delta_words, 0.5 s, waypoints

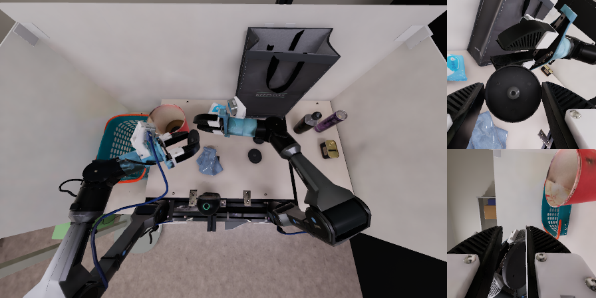R -86 390 206, -98 11 16, 12 99 2, 29. L -112 400 149, 82 31 49, 58 -51 -64, 72. Camera 690, 0 96 28, 100 0 0

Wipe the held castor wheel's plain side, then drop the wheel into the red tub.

R right 5 down 69 away 3 tipaway 11 ccw 2 tipright 9 close 2 L right 11 down 68 near 12 tipaway 2 cw 9 tipleft 15 close 17
